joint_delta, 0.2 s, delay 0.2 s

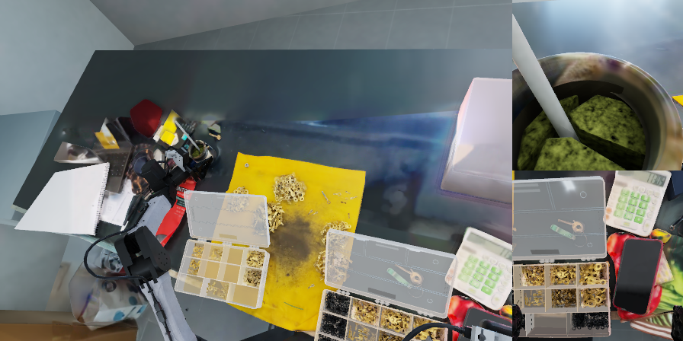R joints -14 78 98 -85 -7 -12, 274 -272 298, 44 2 -90, 1 -100 -2, 94. L joints 37 156 117 10 57 25, 589 498 34, 88 -40 -26, -41 -91 2, 71. Camera 322 -140 875, 25 43 -87, 30 -89 -35

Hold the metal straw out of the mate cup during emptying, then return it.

R568478468539507542500 L497460488466507508459
